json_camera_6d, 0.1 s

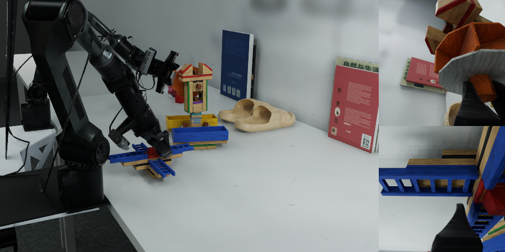R -70 61 1107, 42 77 47, -45 -27 85, 48. L -21 -148 1368, 75 38 -54, -37 92 13, 24. Camera 451, 1 -95 -30
{"right": {"position": [-0.070, 0.061, 1.107], "rotation": [-0.788, 0.571, -0.230, -0.445, -0.271, 0.853], "gripper": 0.048}, "left": {"position": [-0.021, -0.148, 1.368], "rotation": [-0.545, -0.108, -0.831, -0.372, 0.920, 0.125], "gripper": 0.024}}

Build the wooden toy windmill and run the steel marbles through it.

{"right": {"position": [-0.066, 0.068, 1.111], "rotation": [-0.785, 0.578, -0.223, -0.446, -0.278, 0.851], "gripper": 0.048}, "left": {"position": [-0.021, -0.148, 1.368], "rotation": [-0.545, -0.110, -0.831, -0.373, 0.920, 0.123], "gripper": 0.000}}
